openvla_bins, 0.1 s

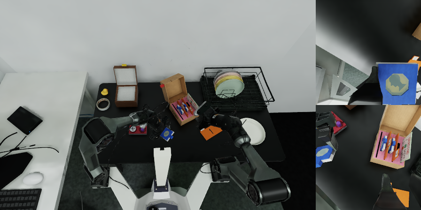R 213 61 905, -34 -5 94, 73 -64 23, 31. L 35 150 981, 38 46 80, 61 -78 16, 61. Camera 1078, -1 -51 -86

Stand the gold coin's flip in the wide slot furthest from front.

125 128 126 131 126 123 78 129 123 127 126 129 123 130
